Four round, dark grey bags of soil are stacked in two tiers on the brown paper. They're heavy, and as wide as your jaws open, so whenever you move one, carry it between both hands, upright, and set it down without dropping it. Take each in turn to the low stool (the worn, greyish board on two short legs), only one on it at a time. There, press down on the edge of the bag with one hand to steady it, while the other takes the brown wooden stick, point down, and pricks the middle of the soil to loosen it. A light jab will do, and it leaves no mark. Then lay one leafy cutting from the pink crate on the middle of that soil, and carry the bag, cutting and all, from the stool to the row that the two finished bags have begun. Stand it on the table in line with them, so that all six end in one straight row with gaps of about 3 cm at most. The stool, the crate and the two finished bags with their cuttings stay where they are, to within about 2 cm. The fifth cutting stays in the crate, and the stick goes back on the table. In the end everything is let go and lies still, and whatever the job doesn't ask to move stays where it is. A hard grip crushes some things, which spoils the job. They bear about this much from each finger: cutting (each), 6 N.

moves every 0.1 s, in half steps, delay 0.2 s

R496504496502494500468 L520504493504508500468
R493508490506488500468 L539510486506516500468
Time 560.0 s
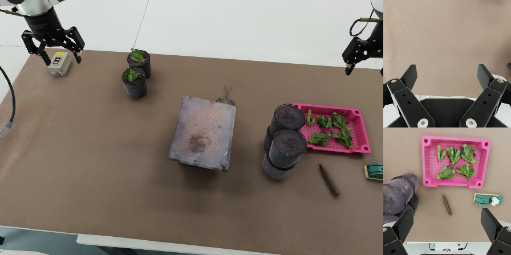C557 R614637378501600494600499491088e603580264 L406645400505599488600495503088e399582289

R485514483508478500469 L565516475510528501469
R481518473512472501488 L582518462514536501485
R480516465512472501500 L579516454514536501500
R480516457514470501500 L577512446516538501500
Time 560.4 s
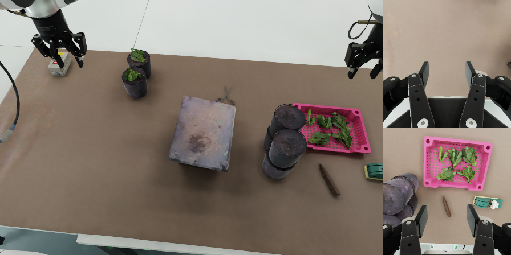C557 R612639378501600496600499499056e603580262 L413647400505599490600494493055e400582287

R478516455516468501500 L573512444516538501500
R480516455516470501500 L569512446516536501500
R478518455516470503500 L571516446516536501500
R476520455516468503500 L575516446516538499500
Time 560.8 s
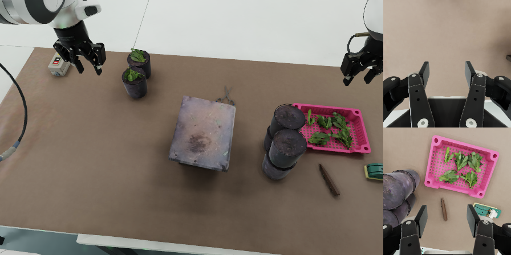C557 R609642375500600502599499513056e603578254 L427650396505600496597494475055e402580280

R476518457514470505500 L569516450516538499500
R474518457514468507500 L573516448516538497500
R472518458516468507500 L575516448516538495500
R474518461516470507500 L573514450514536495500
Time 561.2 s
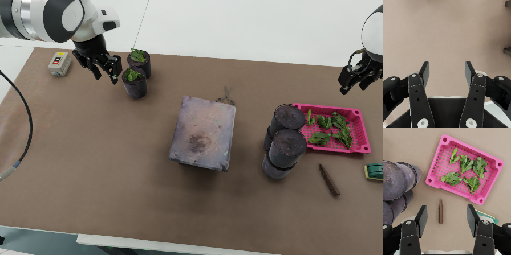C557 R607644372500600507596498526056e603578247 L437652391505600501591495459055e402579275

R474518459516470509500 L577514448514536493500
R474518457513468511500 L583512448515538489500
R476516459513470511500 L579512450513536489500
R476516461513470511500 L581512448513536489500
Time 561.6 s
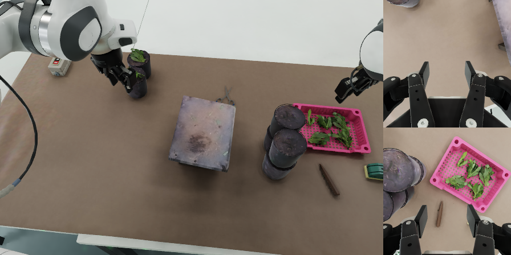C557 R604647368497599512591498541056e603577240 L449656387507600506582498443055e403579270

R474516461515468511500 L583512446513538487500
R476516463513470511500 L579512448511536487500
R476516461513470513500 L579512448511536487500
R474516459513470513500 L581512448511536487500
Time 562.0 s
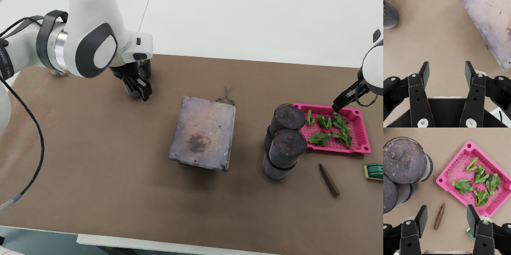C557 R601651364490598516582499557056e604578233 L463659382514599510568498427055e403578267

R476514461513470513500 L577510450511534487500
R474514461513470513500 L579510450511536487500
R474514461513468515500 L581510450509538484500
R474512463513470515500 L577508452509536486500
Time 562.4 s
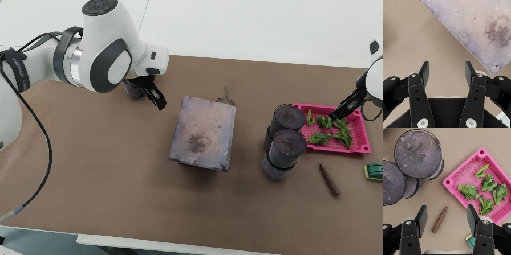C557 R598654360484597518573500568056e606579229 L476662377520597511554498416055e403578266

R474514463513470515500 L581510452507536484500
R472514462513470515500 L585512454507536484500
R474512463511472515500 L582514458507534484500
R474512463511470515500 L586518463505536484500
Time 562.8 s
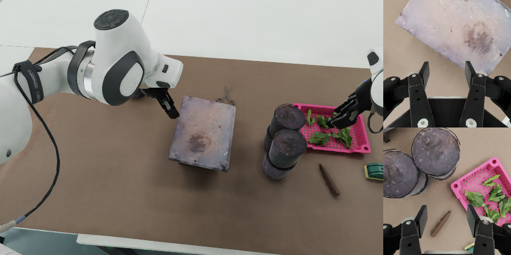C557 R595657357477596518563500578056e608579225 L486664371527596510539498408055e404578266

R472512462511470517500 L590522463505536484500
R474510465511472517500 L588522467503534484500
R472512464511470517500 L592522467503536484500
R472512464511470517500 L596520467503538484500
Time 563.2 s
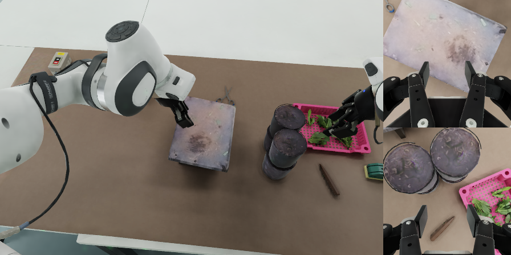C557 R592660352468593516549501587056e611580223 L499666365536593506520499402055e405579268

R472510464511472517500 L594516471503536484500
R474508467509474517500 L591512475501532484500
R476506469507476516500 L585508481501530486500
R478504471507480514500 L579506484499526486500
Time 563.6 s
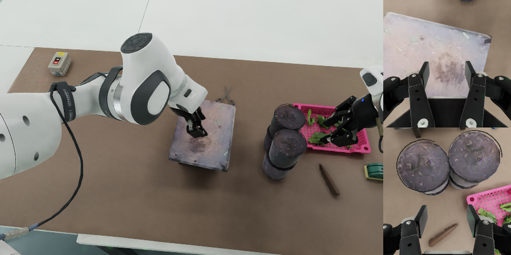C557 R589663349462591514537501593056e614581222 L509670360541591501504499400055e408579271

R481500473505482512500 L571504488499522488500
R481498473505486512500 L561502491499518488500
R485494477503490512500 L546498494499512490500
R485492477503492510500 L542496494501510490500
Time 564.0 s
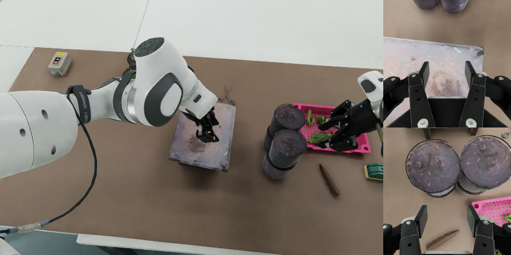C557 R587665347457590511527500596056e616581222 L518672357545589495490499400055e411580275

R487492477503492510500 L538496494500510492500
R487492477503492510500 L540496494500510492500
R487492477503492510500 L540496494498510492500
R487492477503492510500 L542496494499510490500
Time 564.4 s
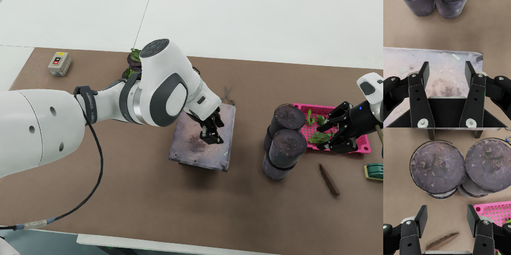C557 R586666346456589510524500597056e616581222 L520673356546589494487500401055e413581276

R487492477503492510500 L540498494498510492500
R487492479501494510500 L534496496498508492500
R489490481501496510500 L528494496498506494500
R491490483501496510500 L524492497498504494500
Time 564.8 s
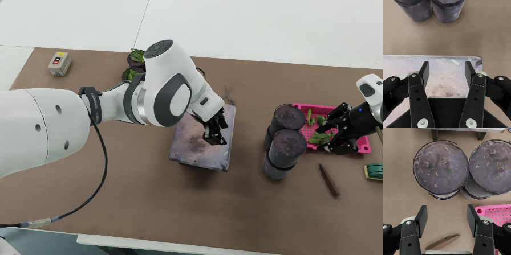C557 R586666345455589509521500598056e617581222 L523673355547588492483500402055e414581278

R491490483504498508500 L522492497498502494500
R491490485504498508500 L522492497498502494500
R493490486502498506500 L522492497498502494500
R495492488 L518494499
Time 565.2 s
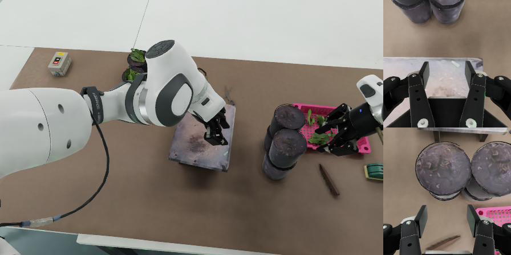C557 R585666345453588509520501598056e618582221 L524673355547588491482500402055e414581278

R496496494 L512498501
L506500500
hold
R502502504
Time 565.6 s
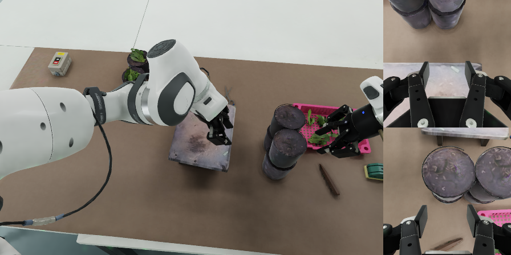C557 R584664343451587509519500598056e619582219 L527673355549587490481500402055e415581279

R502502504
R502502504
R502502504
R502502504
R502502504
R502502504
R502502504
R504504504 L522502495
R504508504 L549504491
R502520506 L575510486
R500530506 L593520485
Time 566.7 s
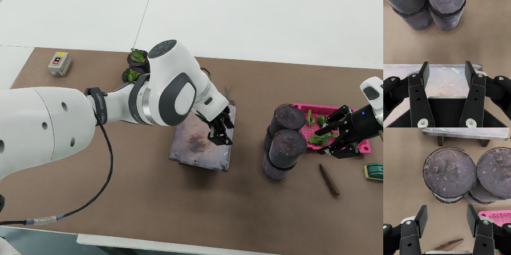C557 R584665343451587509519501598056e619582219 L528672354550586491481500402055e416582280

R500530506 L579522492
R494542506 L576532498
R490552505 L576536502502498506500
R490544503 L558528505502498506500
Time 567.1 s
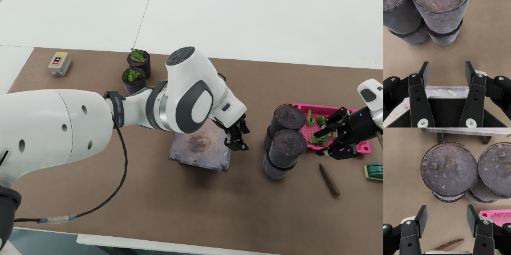C557 R584668343451587508519501598056e618582221 L540674350551585489480500402055e420584283

R488550503 L558528503502498506500
R486552505 L558528503502498506500
R480548507 L554524503502498506500
R476544507 L552522503
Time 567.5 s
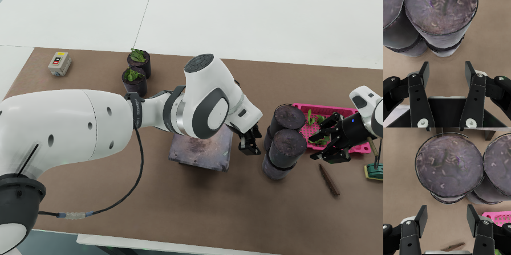C557 R583675343451587508519501598056e618581224 L550678349551585489480499402055e426587288

R472530506 L544516504
R470520508 L540512506502498504500
R466510508 L538508506504498504500
R463504510 L538504504504496504500
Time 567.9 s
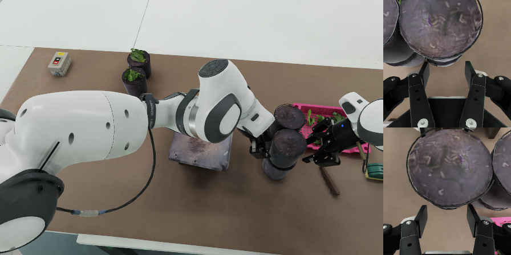C557 R579681344451587508519501598056e617580227 L557681347551585488480499402055e430590290

R458502508 L542502500502498504500
R450502507 L548502497
R452482497 L545484488
R452464491 L541466478
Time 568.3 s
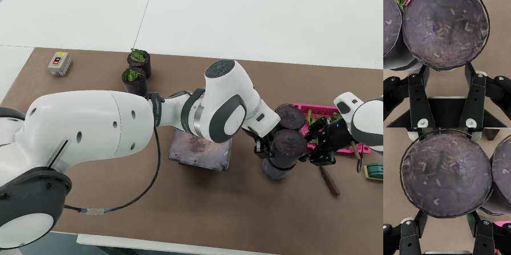C557 R578681345451587509519500598056e617580228 L559681349550586490481499402055e432591292

R455428486 L540430472
R455394480 L538394468
R427374486 L507376474
R396370492 L475370481
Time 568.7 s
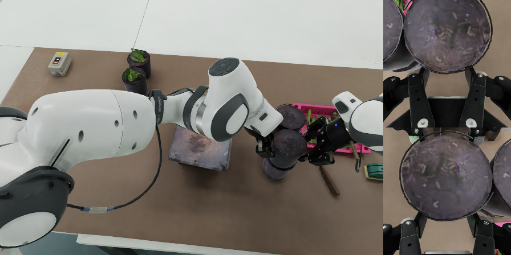C557 R577679345452588508519501598056e617580227 L559679348548587489480498402056e431591291

R398398493 L477398481
R384430498 L461430486
R374458501 L452456489
R361470507 L438470495
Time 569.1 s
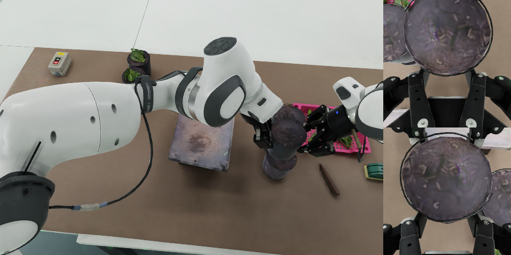C557 R572667346453588510519500598056e617581224 L554667349547587489480499402056e427588288

R375474509500500506500 L452474495500498494500
R371476519500500506500 L446474503502498494500
R366476527498500508500 L443474511502496494500
R358476534498500508500 L435472519500498494500
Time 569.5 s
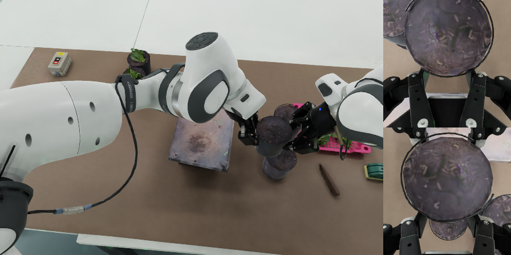C557 R560666347454588510519499598056e615580227 L543667351546588489480499402056e421585284

R376474527498500508500 L451472511500498494500
R376476533498500506500 L451472517500498494500
R374476537498500506500 L451472521500498494500
R368476543498500506500 L442474527500498494500
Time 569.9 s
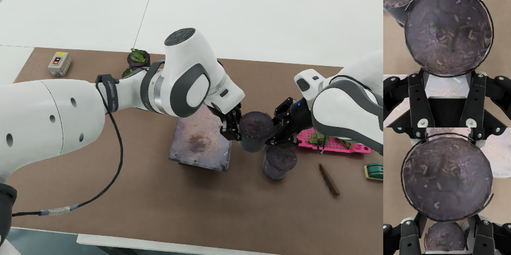C557 R549667352453588510519499598056e611578235 L532667356546588490480499402056e417583282

R382476536498500506500 L459472518500498494500
R378478538498500506500 L455474522500498494500
R376478539498500506500 L451474523500498494500
R365478545500502506500 L442474529500500494500
